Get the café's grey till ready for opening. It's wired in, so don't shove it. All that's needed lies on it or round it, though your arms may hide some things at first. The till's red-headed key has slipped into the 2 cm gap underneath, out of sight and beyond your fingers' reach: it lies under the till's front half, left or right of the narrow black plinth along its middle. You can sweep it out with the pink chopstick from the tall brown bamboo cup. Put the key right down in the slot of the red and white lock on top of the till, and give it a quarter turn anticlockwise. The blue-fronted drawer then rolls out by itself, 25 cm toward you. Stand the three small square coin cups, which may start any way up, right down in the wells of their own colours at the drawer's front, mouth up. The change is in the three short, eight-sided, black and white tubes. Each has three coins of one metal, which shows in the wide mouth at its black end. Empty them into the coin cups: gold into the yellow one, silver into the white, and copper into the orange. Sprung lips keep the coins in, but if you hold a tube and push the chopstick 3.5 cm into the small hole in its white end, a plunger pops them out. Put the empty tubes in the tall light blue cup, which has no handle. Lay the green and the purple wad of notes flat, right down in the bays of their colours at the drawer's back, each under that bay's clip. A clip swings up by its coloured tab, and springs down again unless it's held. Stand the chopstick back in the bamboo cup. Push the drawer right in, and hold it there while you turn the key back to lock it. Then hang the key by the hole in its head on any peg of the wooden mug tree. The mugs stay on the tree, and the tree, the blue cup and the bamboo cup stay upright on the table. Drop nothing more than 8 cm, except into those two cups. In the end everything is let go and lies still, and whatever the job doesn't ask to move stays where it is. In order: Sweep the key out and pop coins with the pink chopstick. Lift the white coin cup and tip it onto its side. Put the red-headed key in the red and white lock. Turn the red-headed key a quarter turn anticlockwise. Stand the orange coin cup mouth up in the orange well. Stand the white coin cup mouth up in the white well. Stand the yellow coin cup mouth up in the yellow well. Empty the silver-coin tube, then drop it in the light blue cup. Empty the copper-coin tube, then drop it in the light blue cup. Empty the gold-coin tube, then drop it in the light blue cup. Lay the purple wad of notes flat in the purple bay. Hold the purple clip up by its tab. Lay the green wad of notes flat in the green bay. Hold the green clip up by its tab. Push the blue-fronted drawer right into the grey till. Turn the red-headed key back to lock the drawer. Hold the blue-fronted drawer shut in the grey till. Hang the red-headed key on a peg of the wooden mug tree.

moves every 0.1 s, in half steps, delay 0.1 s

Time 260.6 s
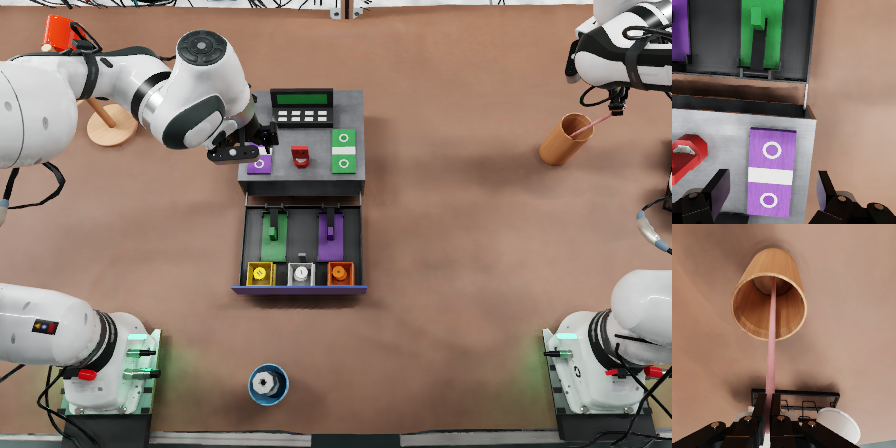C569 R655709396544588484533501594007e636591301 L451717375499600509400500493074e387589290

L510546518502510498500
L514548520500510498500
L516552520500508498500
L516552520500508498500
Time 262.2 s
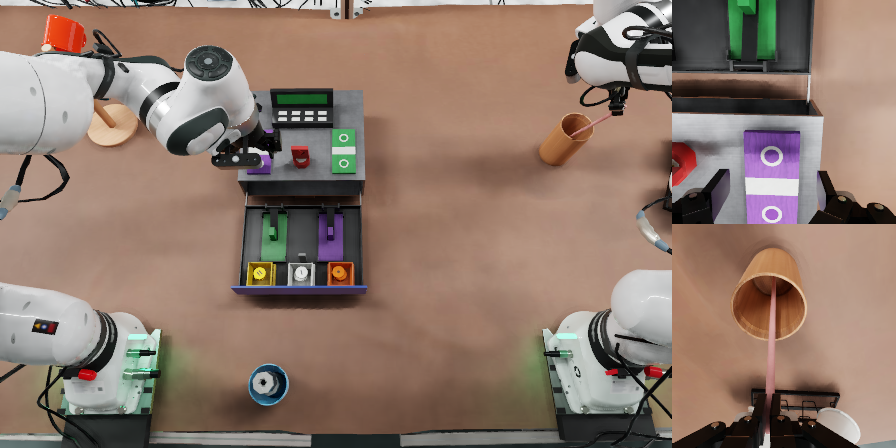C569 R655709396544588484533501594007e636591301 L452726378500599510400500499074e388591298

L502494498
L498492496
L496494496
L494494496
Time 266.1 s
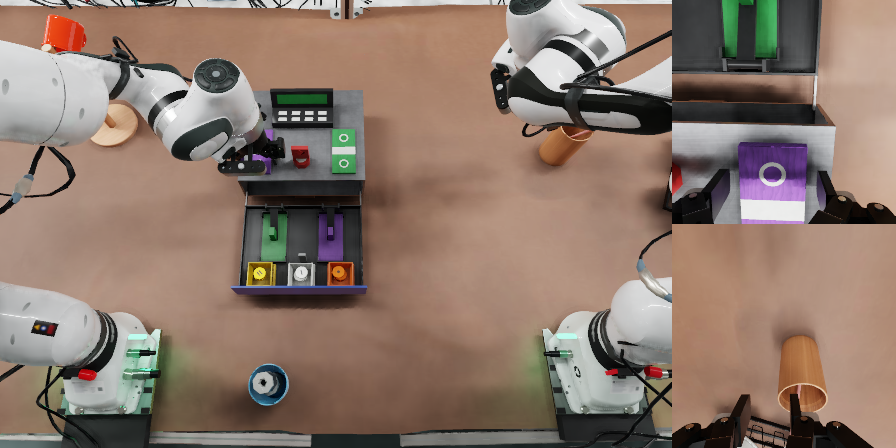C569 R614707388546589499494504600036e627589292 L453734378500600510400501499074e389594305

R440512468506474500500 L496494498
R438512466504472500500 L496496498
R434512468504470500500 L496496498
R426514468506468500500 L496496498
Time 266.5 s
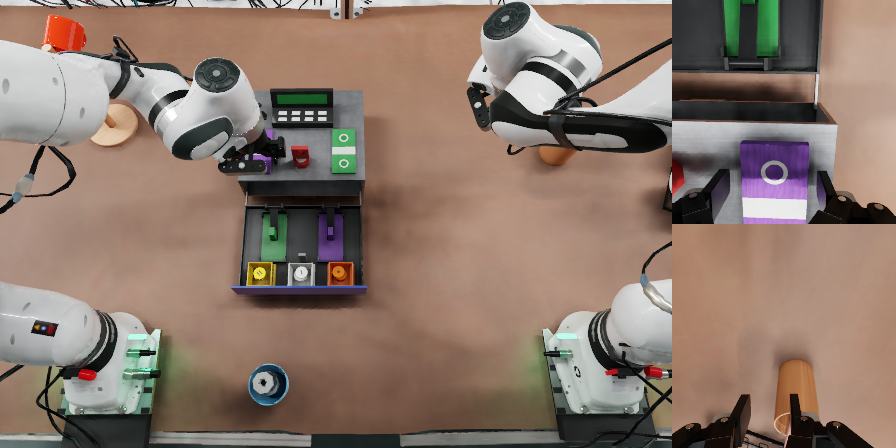C569 R602710384544589505481504598036e625589290 L453734379501600510400501499074e389594306

R440512472506472500500 L496496498
R438514472506472500500 L496496498
R436516472506470500500 L496496498
R428518472506466500500 L496496498
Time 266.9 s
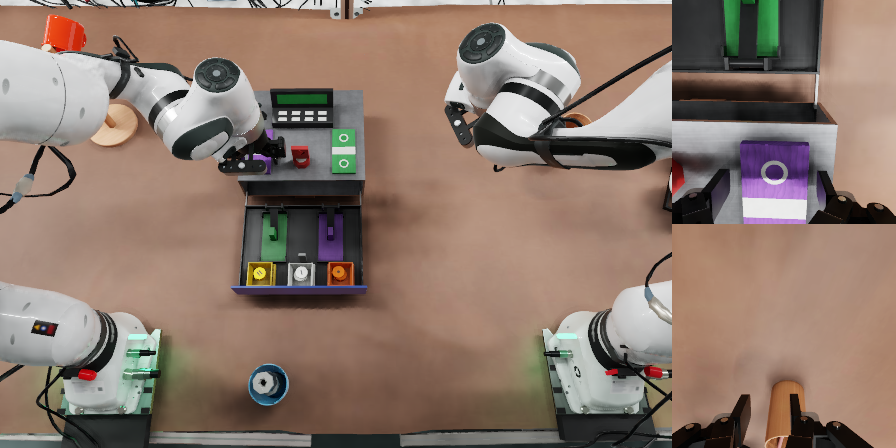C569 R591712380542590510468504595036e624589289 L453734379501600510400501499074e389594306

R442518476506470498500 L496496498
R440520478506470498500 L496496498
R434524478506468498500 L496496498
R422528476504464500500 L496496498
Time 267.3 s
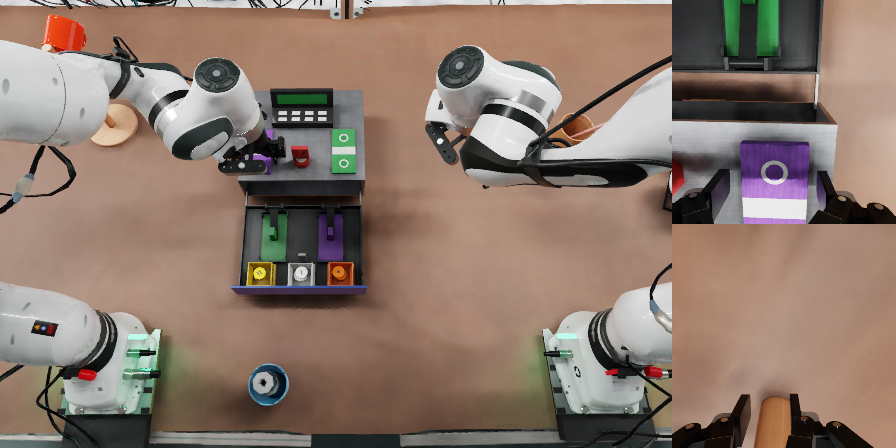C569 R580713375540590516456504590036e622589288 L453734379501600510400501499074e389594306

R436526480504470500500 L496496498
R432528480504470500500 L496498496
R428528480504468500500 L498498496
R416530476504464500500 L498500496
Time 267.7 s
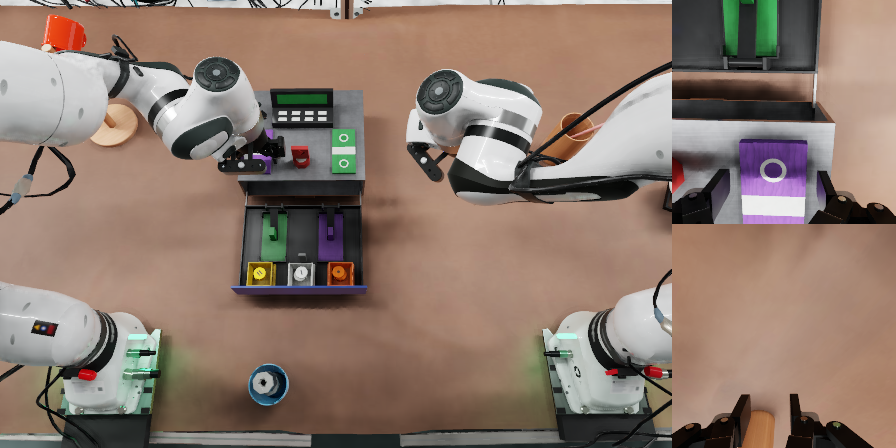C569 R570716371537590521445504583036e621590289 L453733379500599510400500499074e389593305

R428526482504470500500 L498502496
R422526480504470502500 L498502496
R416526480504470502500
R408528476504466504500
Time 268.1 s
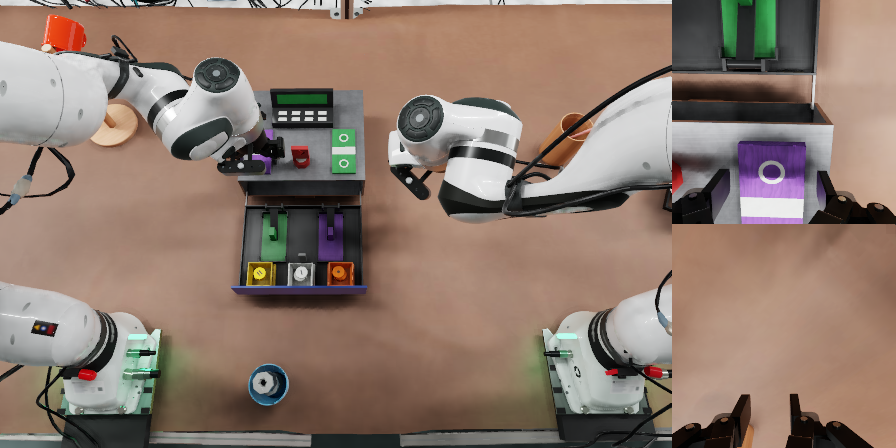C569 R560719366534590526433504574036e619591292 L453733378500599510400500499074e389593305

R420524480502472504500
R418526478502472504500
R414526478504470502500
R404528472504466502500
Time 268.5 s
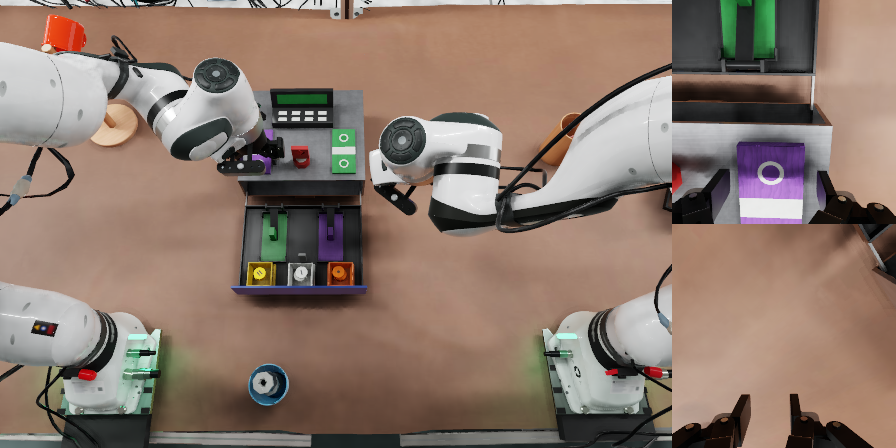C569 R549721362530591530423504564036e617592296 L452733378500599510400500499074e389593305

R418526474502472504500
R416528470502474504500
R414528472502472504500
R404530466502468504500
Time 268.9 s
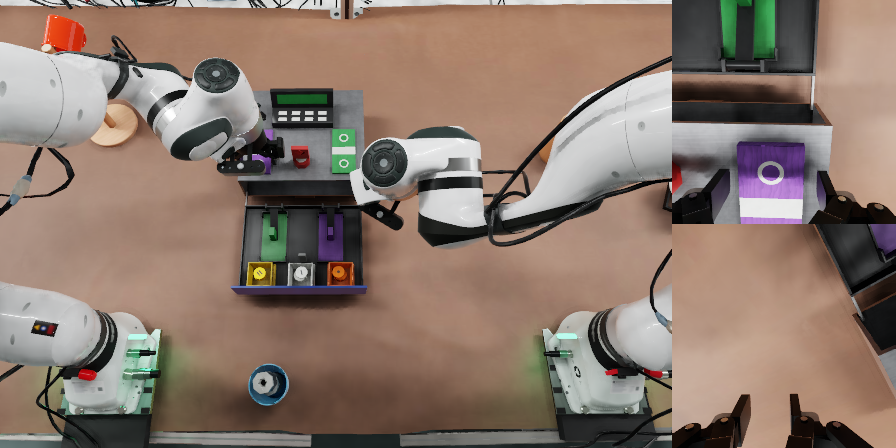C569 R538724358525591533415504553036e614594300 L452733378500599510400500499074e389593305

R418526470502472504500
R416528468502472504500
R412528466502470504500
R404528462502466504500
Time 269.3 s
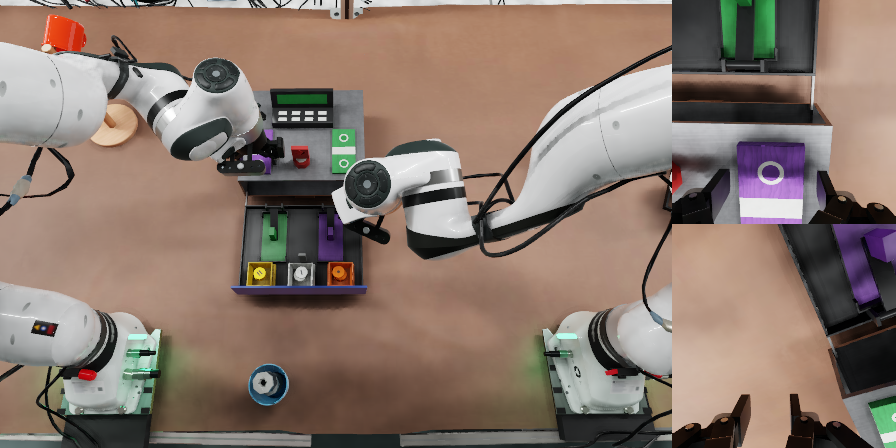C569 R528727353520591536409504541036e610597305 L452733378500599510400500499074e389593305

R418526466502472504500
R416528464502470504500
R412528464502468504500
R408528460502464504500
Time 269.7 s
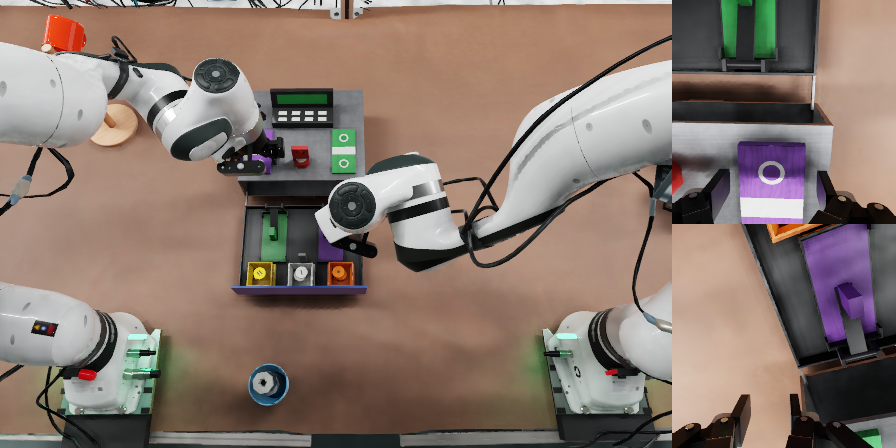C569 R517730348514591538404502529036e606601308 L453733378500599510400500499074e389593305

R418526464500470504500
R424524468500472502500
R432522474500474502500
R440520478502476502500
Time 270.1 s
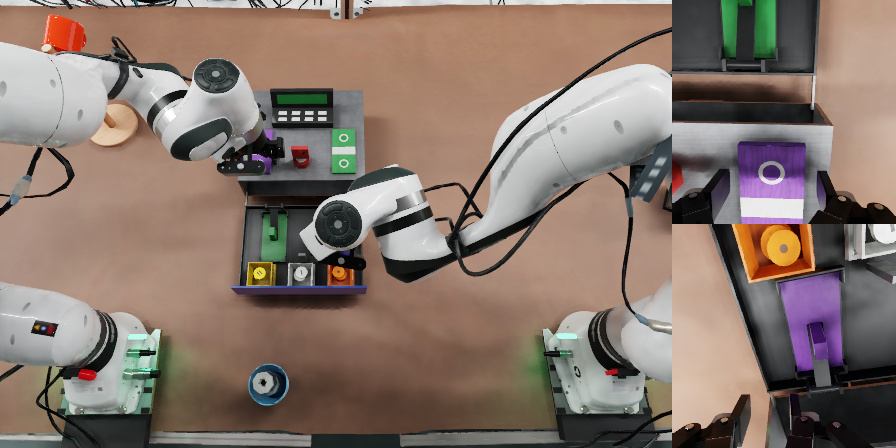C569 R507732342508592539401502516036e602604311 L453733378500599510400500499074e389593305

R448520480502478502500
R454518482504482502500
R460516484504484502500
R464514486504486504500
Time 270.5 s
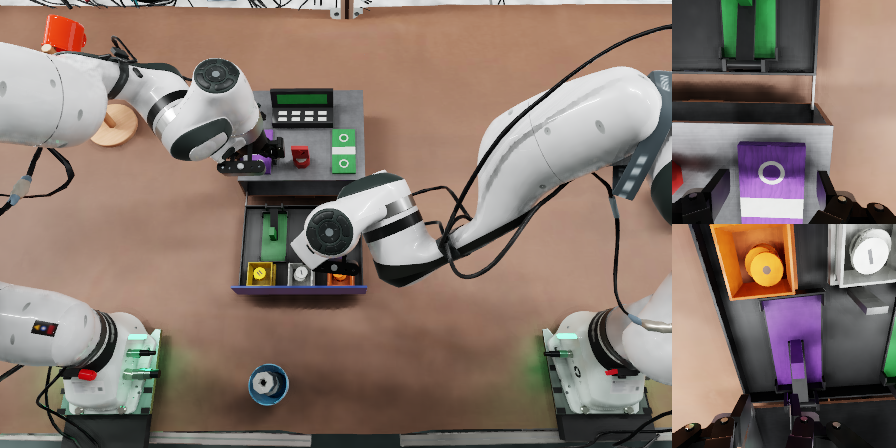C569 R501734340505592539400502509036e599607313 L453733378500599510400500499074e389593305

R466512486504486502500
R468512488504486502500
R466512488504486502500
R470512490504488502500
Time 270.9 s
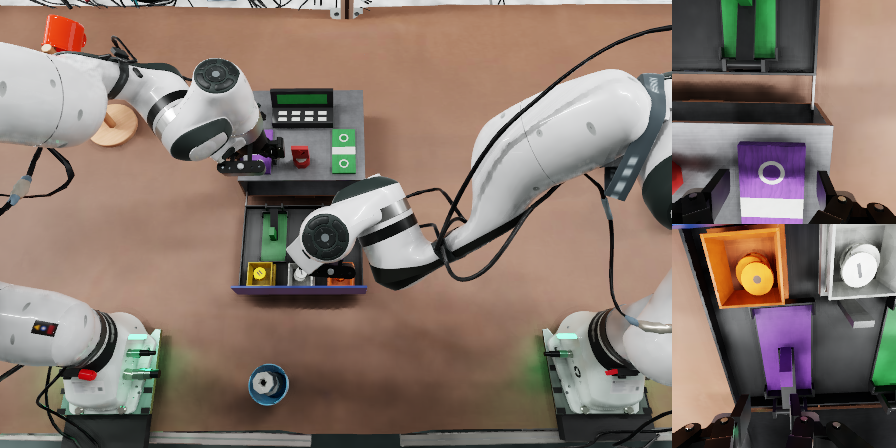C569 R498735338504592539400502505036e597608314 L453733378500599510400500499074e389593305

R476510492504490502500
R480510494504490502500
R484508494504492502500
R486508494504492502500
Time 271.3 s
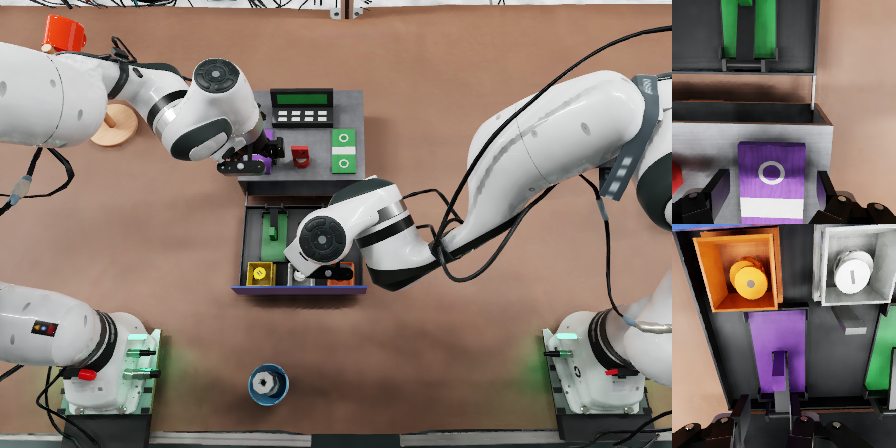C569 R496735338503592539400502504036e596609314 L453733378500599510400500499074e389593305

R486508494504492502500
R488508494502494502500
R490506494
R492502498
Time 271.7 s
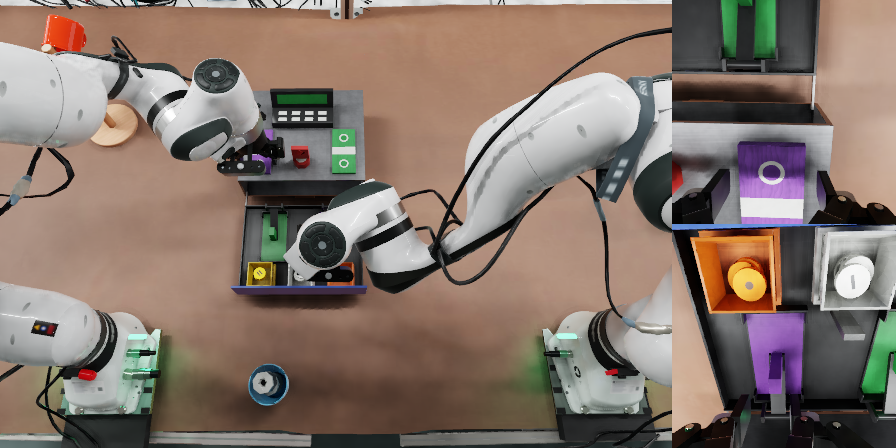C569 R495736337502591540400502500036e595610314 L453733378500599510400500499074e389593305

R496500500
hold
hold
hold
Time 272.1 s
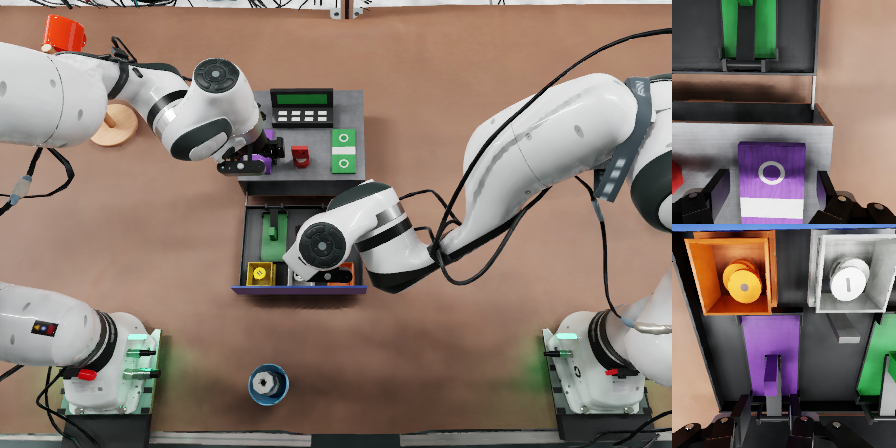C569 R494736337501592540400501500036e595610314 L453733378500599510400500499074e389593305

hold
R502514502 L500500500500502500460
R502524504 L500500500500502500460
R502532504 L500500500500502500460
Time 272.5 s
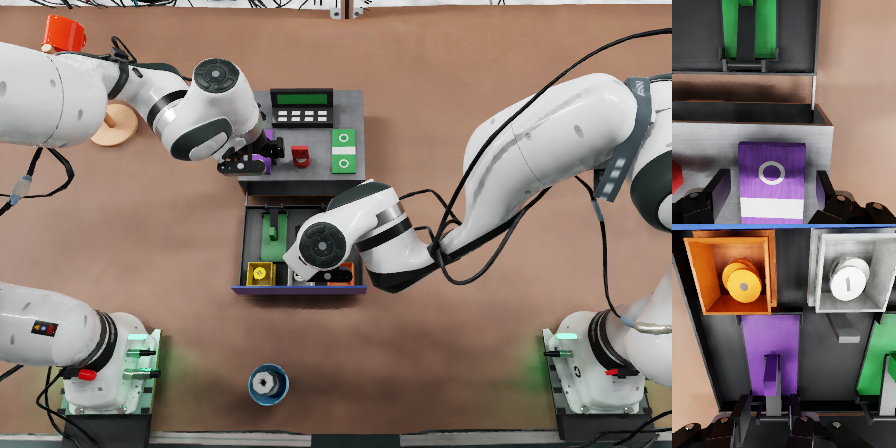C569 R494736337501591540400501499036e595610314 L453733378500599510400500499065e389593305

R502528502 L500500502500502500460
R500526500 L500500502500502500460
R498522500 L500500502500502500460
R496520500 L500500500500502500460
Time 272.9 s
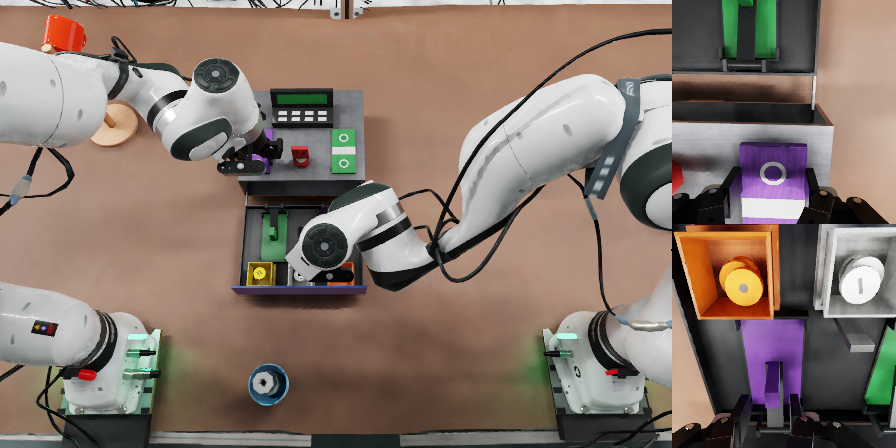C569 R495741338501592540400501499036e594612316 L453733378500599510400500499055e389593305

R496520502
R496520502
R496518502
R496514500
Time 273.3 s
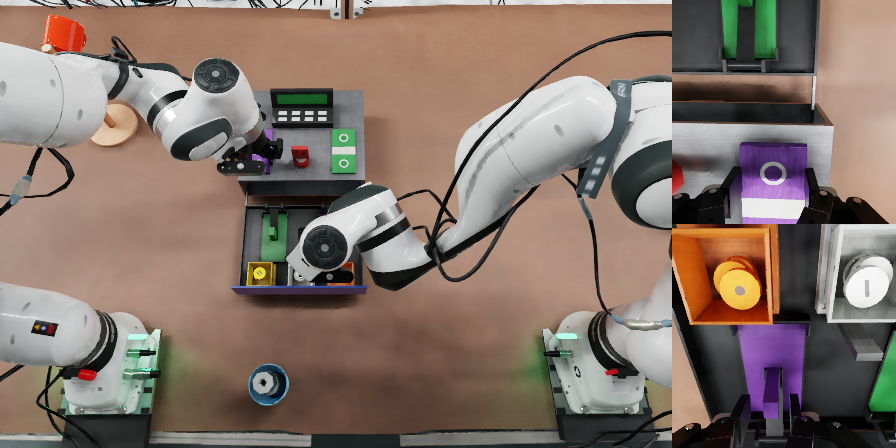C569 R495743339501592540400501499036e593613317 L453733378500599510400500500054e389593305

R496508498
R498502498
hold
hold
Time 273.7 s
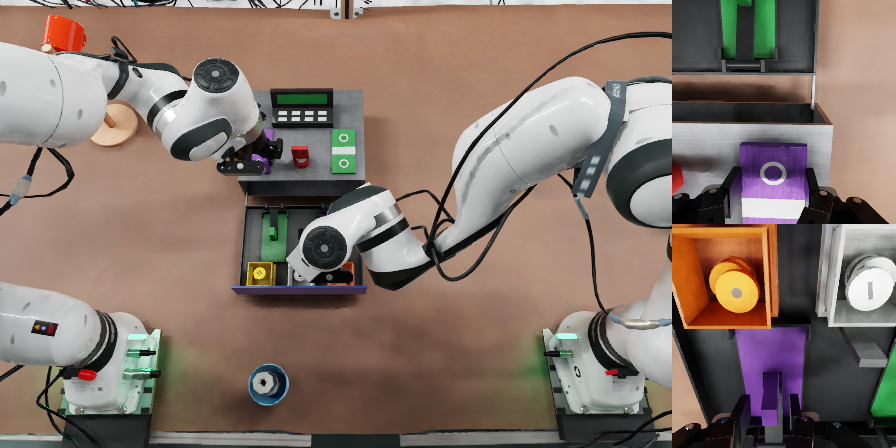C569 R495745339501592540400501499036e592614317 L453733378500599510400500500054e389593305

hold
hold
hold
hold
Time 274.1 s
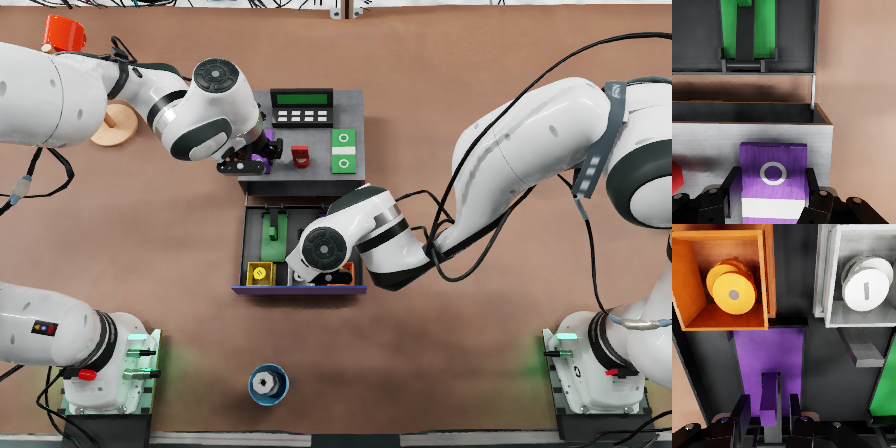C569 R495745338501592540400501500036e592614317 L453733378500599510400500500054e389593305

hold
R500500502502500500464
R500500500502500500464
R500500500500500500465
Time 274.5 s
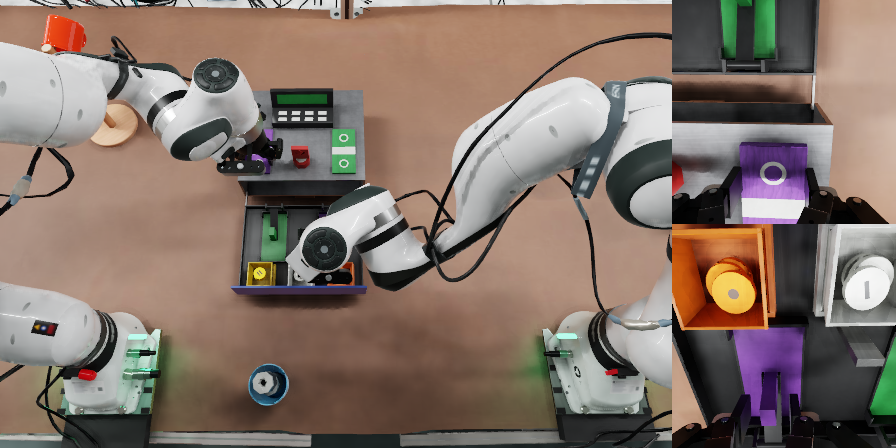C569 R495745339501591540400501500027e592614317 L453733378500599510400500500054e389593305

R500500500500500500481
R500500500500500500487
R500500500500500500487
R500500500500500500487
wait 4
R500492500486500500490 L492472492
R500484500472500502490 L486444484
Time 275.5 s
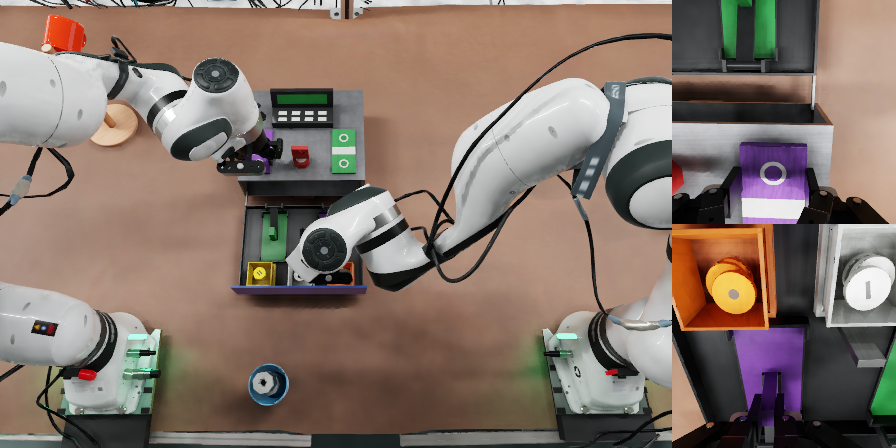C569 R495745339501591541400501500013e592614317 L453733378500599510400501500054e389593304

R500482500470500500490 L482438484
R500478502466498502490 L468446458
R500478500464498500490 L462462432502500504490
R500476496462498500490 L456476410
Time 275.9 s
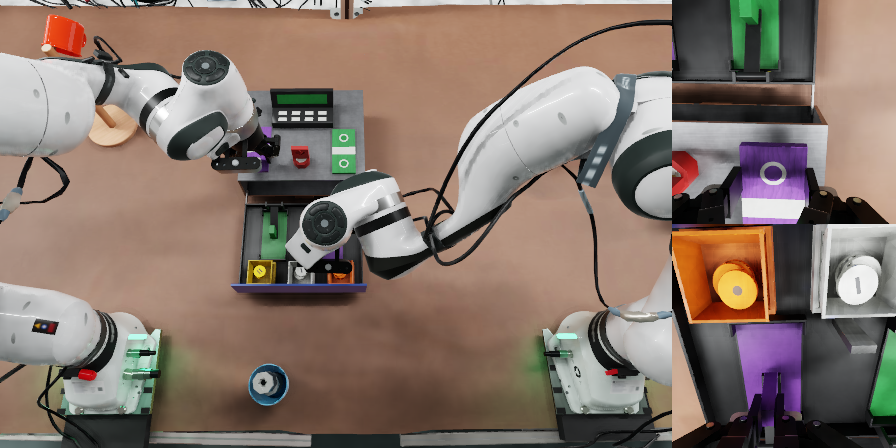C569 R495743340501595530400500501013e595614320 L452727375503600509400503500054e388591297

R500482494470498500490 L462484428
R500482496470498500490 L468484428502500502490
R500482494466498500490 L480482424
R500478492462498500490 L486482412502500498490
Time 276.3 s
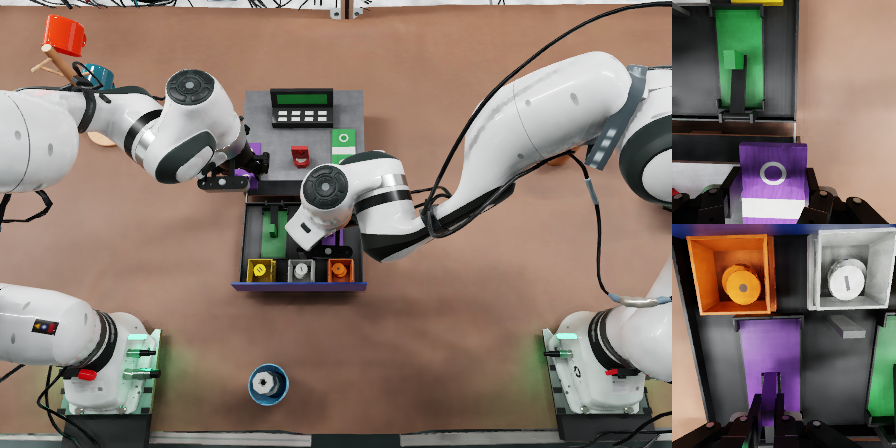C569 R495741341500598517400500501013e598615324 L447726363502600507400502499054e387588285

R500482494468498500490 L492482432
R500482496468496500490 L498482428
R500482494464496498490 L506482424506502498490
R500480492460496498490 L514484412
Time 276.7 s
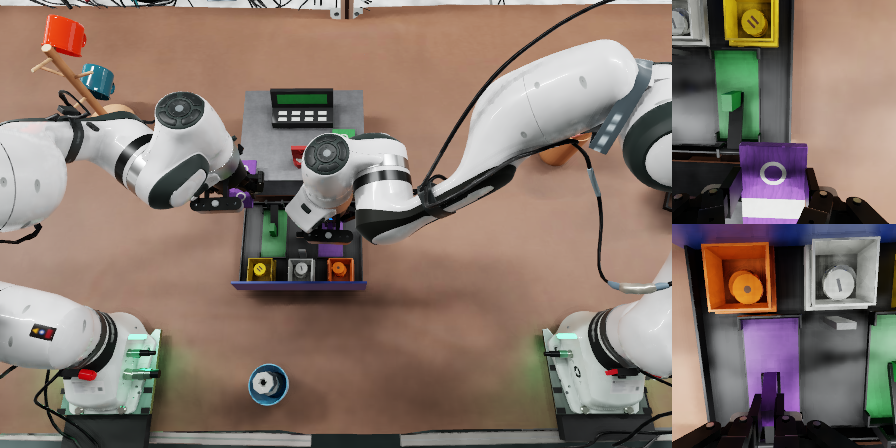C569 R495739342500600505400500502013e601617328 L446726352502600507400502499054e385587274

R500482492466496500490 L514486432
R500482492466496500490 L520484432504500498490
R500482490462496500490 L526486428
R500480490458496500490 L534488416502498496490
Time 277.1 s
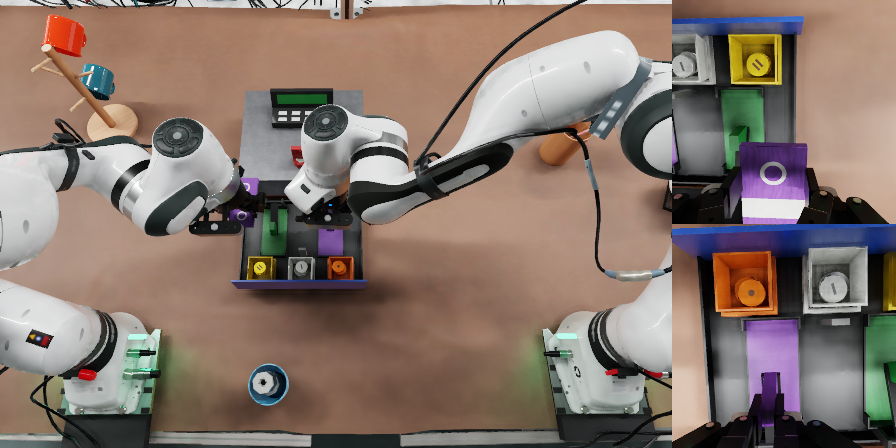C569 R495737343500600493400500502013e603620332 L447726341503600507400503501054e383588266

R500482490464496500490 L528486432
R500482492464496502490 L532486430
R500482490462496502490 L536486428
R500480490456496502490 L544488416
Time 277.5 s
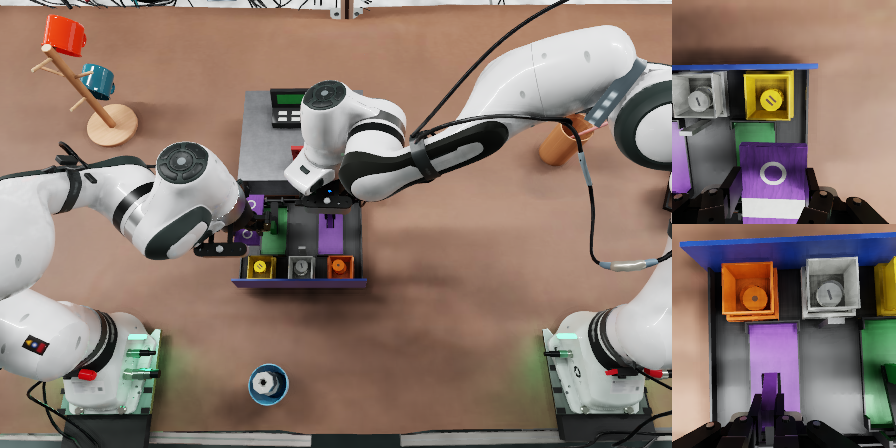C569 R495736345501598480400501502013e604624336 L451726331504600506400504501054e381588261

R500482488464496502490 L536488432
R500482492462496504490 L546490438502496496490
R500482492460496504490 L558492442
R500480492456496504490 L574494438
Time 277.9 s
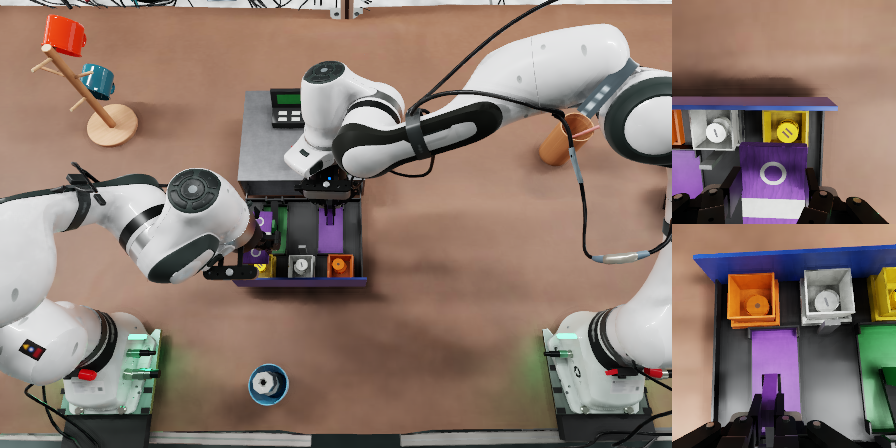C569 R495735346501595468400502502013e604629339 L457727321505600507400505501054e380589258

R500482492462496504490 L566494448
R500482494462496506490 L582498458
R500482494460496506490 L596504470496498494490
R500480494456496506490 L614512476494498496490
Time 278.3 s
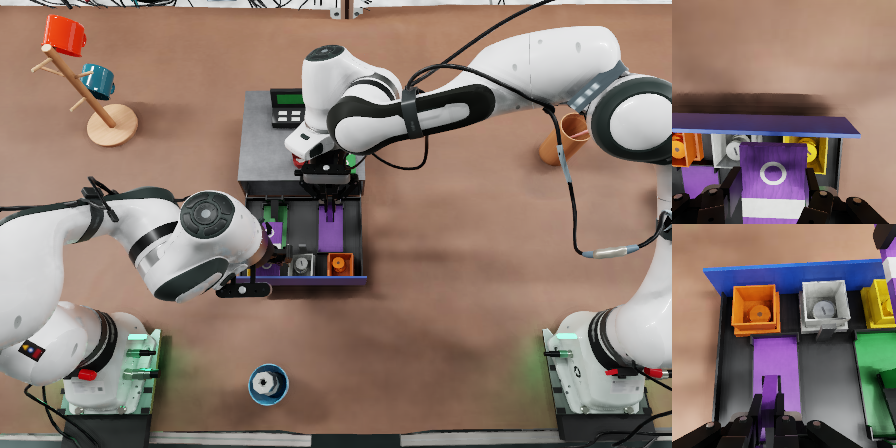C569 R495733347501590456400503502013e604635342 L463726315506599509400506500054e381589257

R500482494462496506490 L596514484492500498490
R500484496462496506490 L602518492490500496490
R500484498460496506490 L610518498490500496490
R500482498458494504490 L620520500492498496490
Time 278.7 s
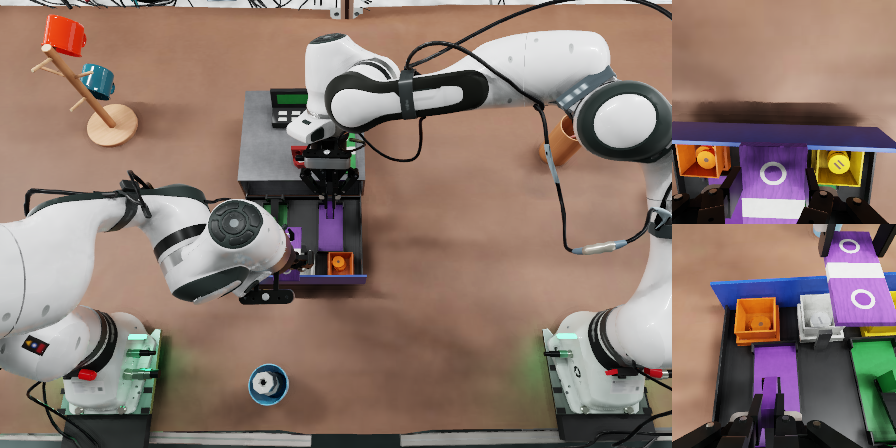C569 R495732349500583444400502502013e602642345 L474728313507599510400507501054e387588265

R500484498464494506490 L604516496490498496490
R500488496474496506490 L606522504488498494490
R500490494482496506490 L604530518490498494490
R500490490488496506490 L586528520492496494490
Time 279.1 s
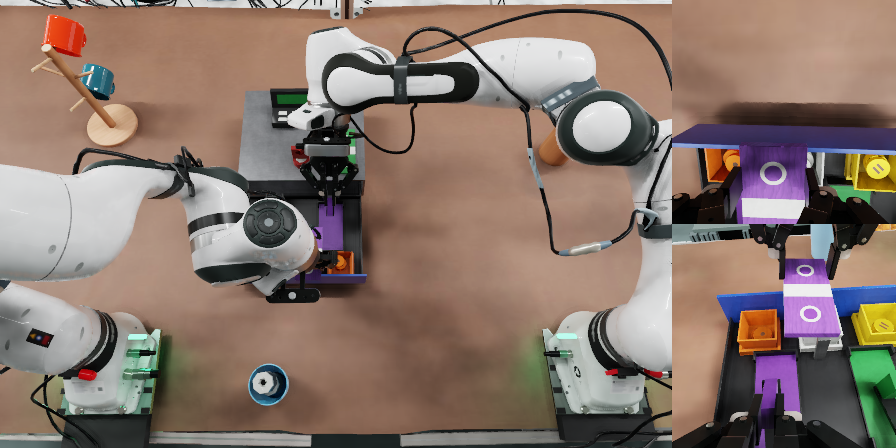C569 R495732350501575434400503502013e599649346 L485730314507599509400507501054e394589281

R500488488488494506490 L566538534490496496490
R500488488490494506490 L546544544492498498490
R500488490490496506490 L534542544
R500488494492496506490 L530538540
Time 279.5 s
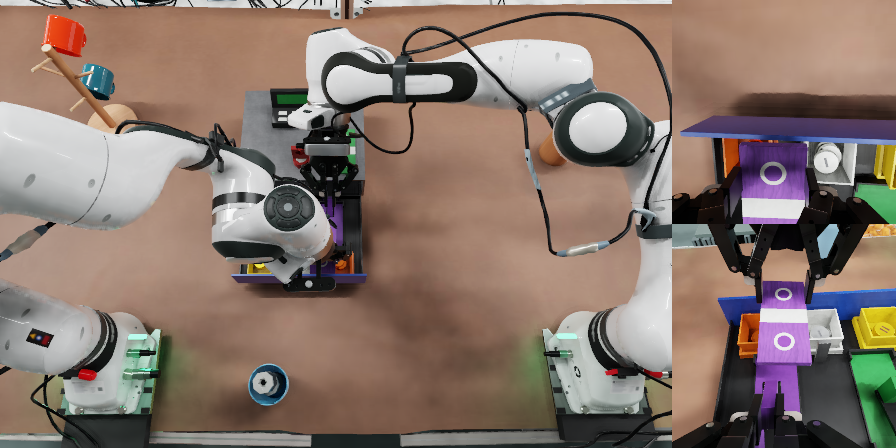C569 R495732349501573432400502501013e599650346 L491734319509599506400509501054e398593296

R500490498496498504490 L530532534
R500490500 L528528530
R500490500 L528522524
R500490498 L526520522
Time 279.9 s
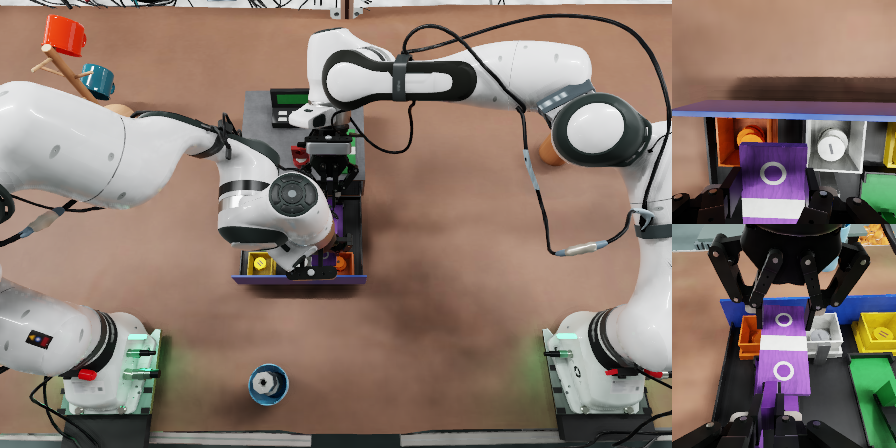C569 R495731349500572430400501500013e599651346 L492738324508600505400508500054e399595303

R500490498 L526520520
R500490498 L524520524
R500490498 L524520524
R500490498 L524522524
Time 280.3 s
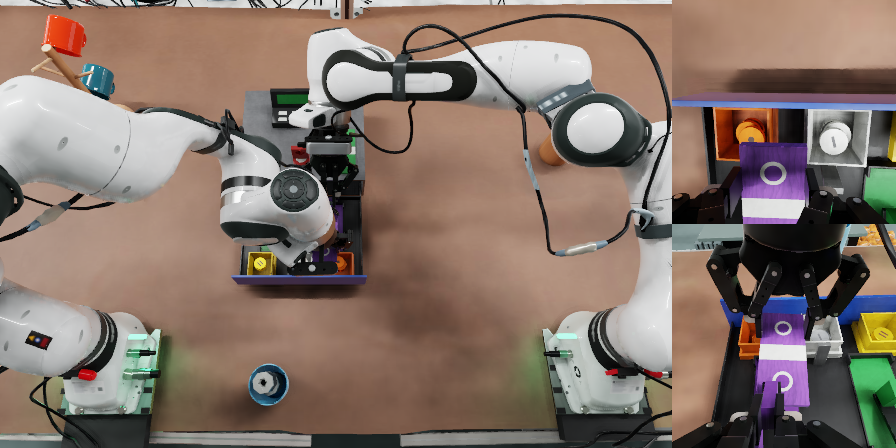C569 R495731349500572430400500500013e599651346 L492739326508600505400508500054e400596305

R500492498 L524520520
R500492500 L524518516
R500492500 L524516512
R500494500 L522514510
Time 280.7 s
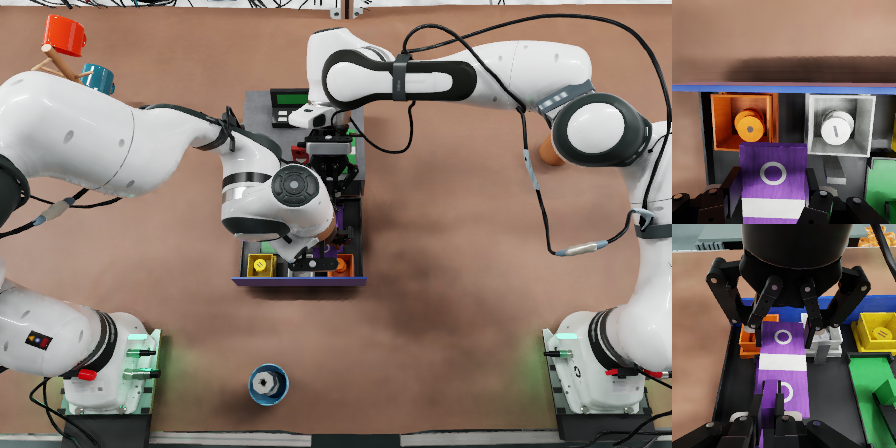C569 R495731348501572430400500500013e599651346 L492740328509600505400509500054e400597307

R500494500 L522514508
R500496500 L520512506
L514510504
L506506502
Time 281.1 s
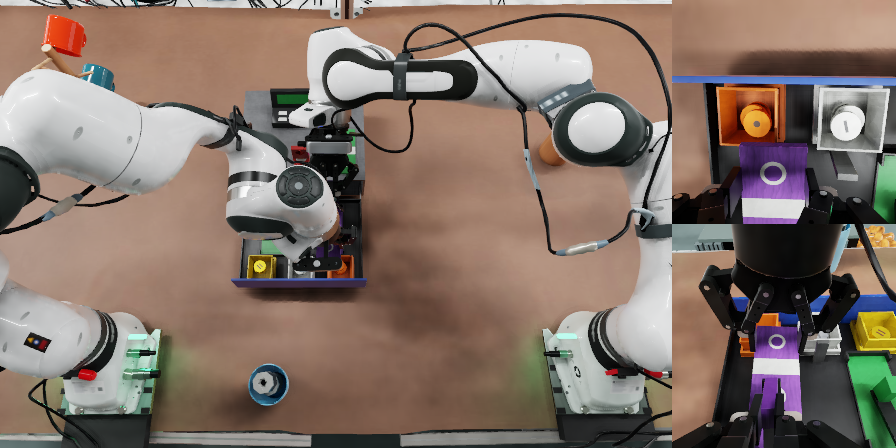C569 R495731349500572430400500500013e599651346 L495742329509599505400509500054e402599309

hold
L496498502
L496494502
L496494502
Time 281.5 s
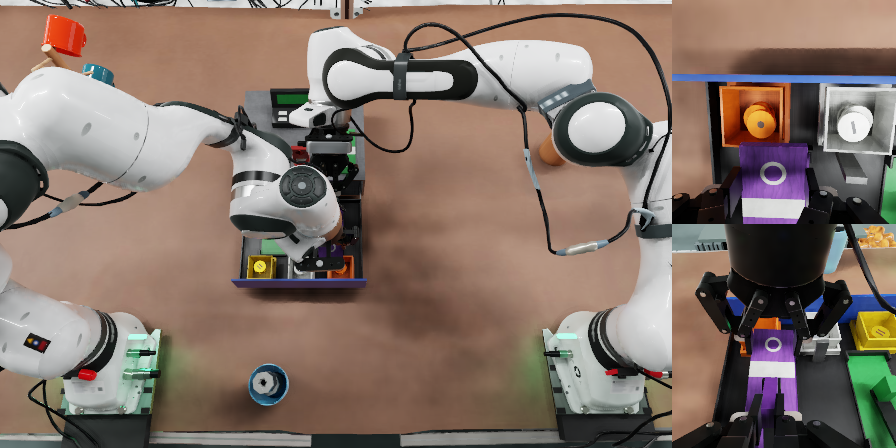C569 R495731349500572430400500500013e599651346 L495743329509599505400509500054e403600310

L496494502
L496494500
L496494500
L496494500
L496494500
L496494500
L496494500
L496494500
L496496500
L494498500
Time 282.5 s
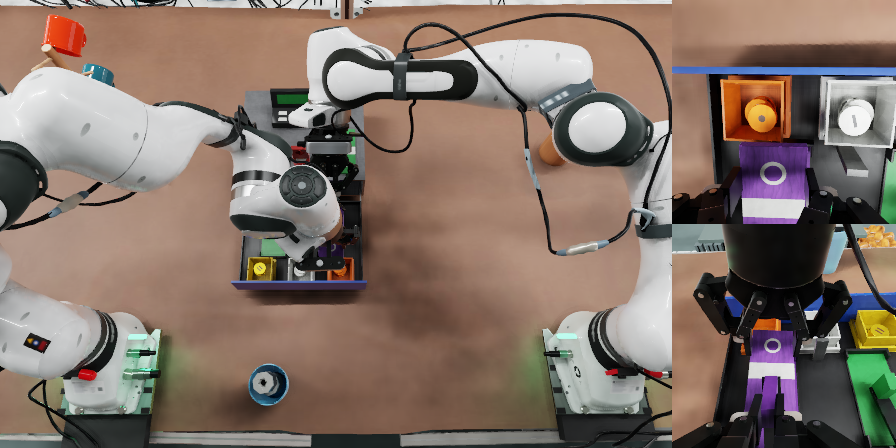C569 R495730348500572430400501500013e599651346 L496742330509599505400510500054e403600310

L494500498
L492502498
L494502498
L496500498
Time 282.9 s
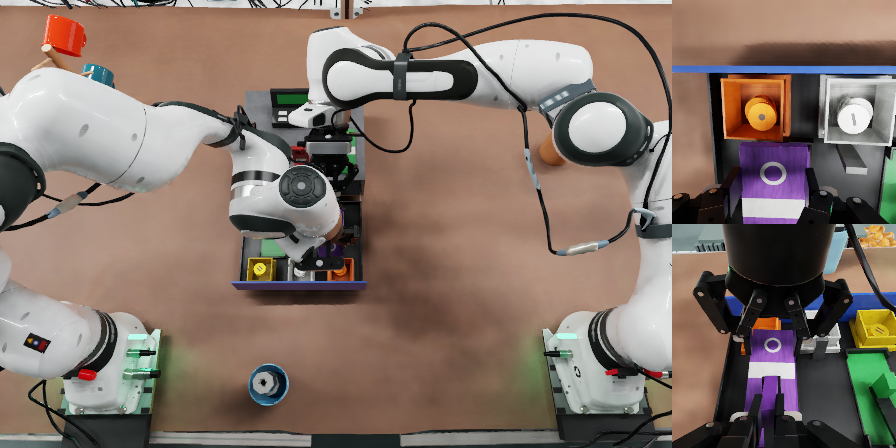C569 R495730348500572430400501500013e599651346 L495742329509599506400509500054e402599310

L498500500
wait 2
L500506512
L500510520
L502514526
L502514524
L506520520
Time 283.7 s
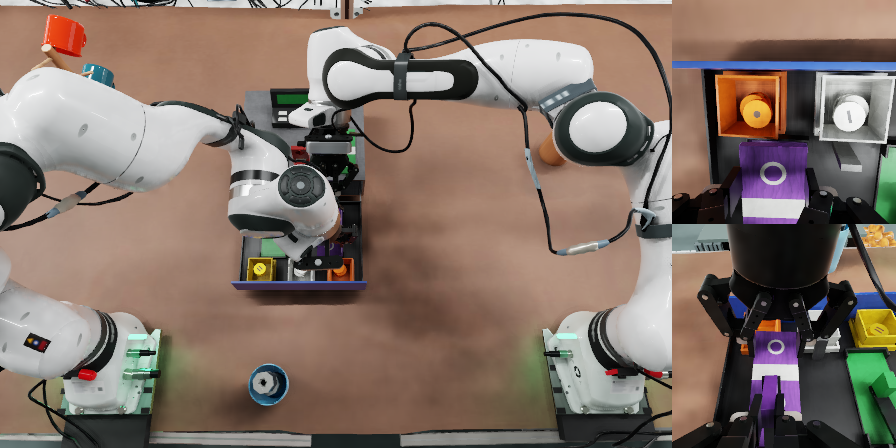C569 R495730349500572430400501500013e599650346 L494742330509599506400509499054e402599309

L508524516
L510530514
R500500496 L510536512
R500500496 L512538510
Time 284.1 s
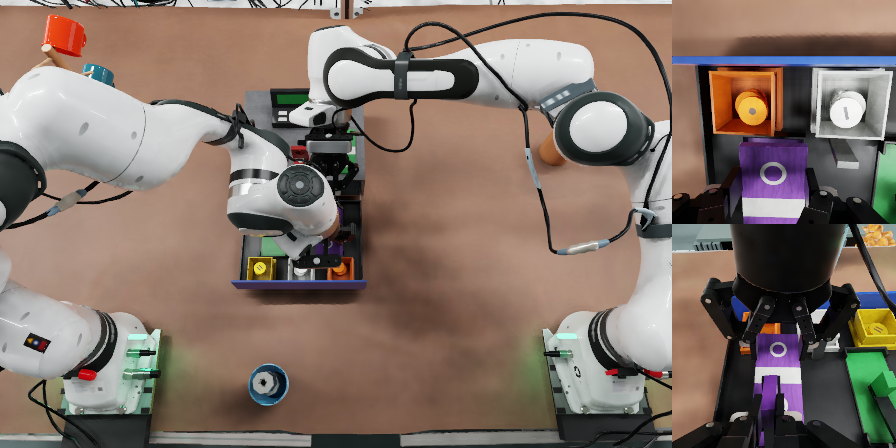C569 R495730349500572431400500501013e599650346 L493743332508599507400508500054e402599310

R500500496 L516536506
L520530502
L524526500
L526524500
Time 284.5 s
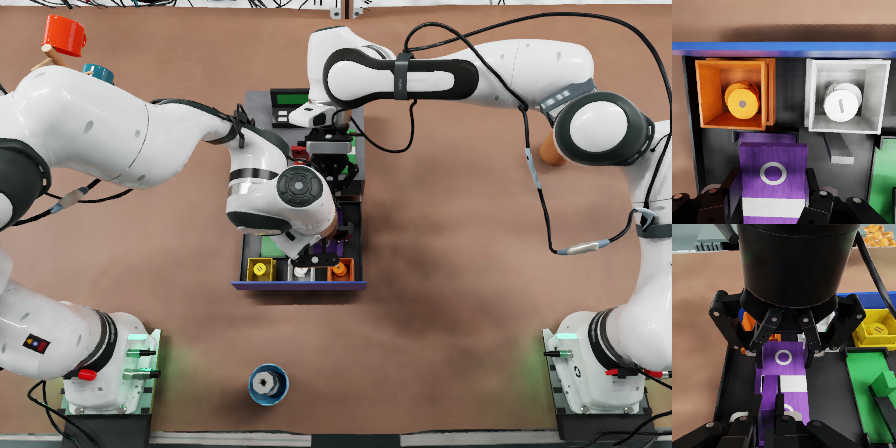C569 R495730349500572430400500500013e599650346 L492745333507599508400507499054e403600311

L526524500
L526524500
L522524498
L516520498
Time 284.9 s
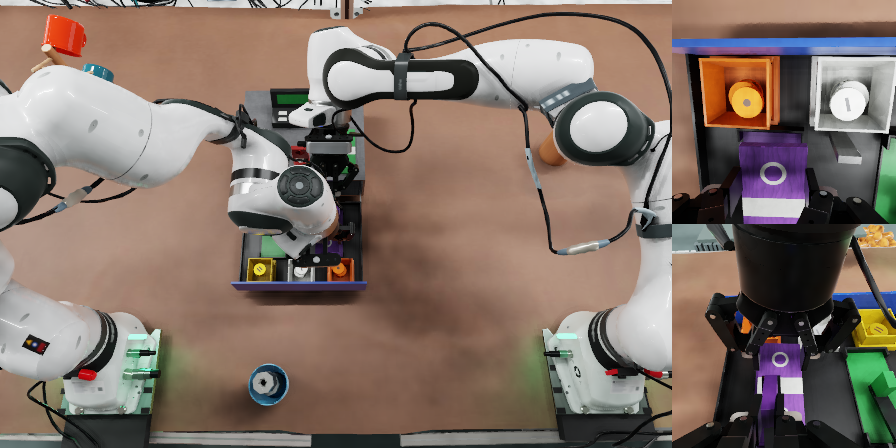C569 R495730348500572430400500500013e599650346 L494746333508599507400508500054e404601312

L510514496
L504504498
hold
L498494502
